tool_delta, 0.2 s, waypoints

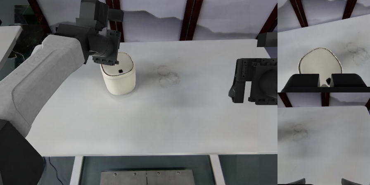R 272 394 274, 0 68 73, 100 1 -1, 74. L -100 430 442, 17 70 70, 97 1 -25, 0. Camera 621, -2 81 59, 100 3 0

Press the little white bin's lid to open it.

R500500500 L493509521498496502500
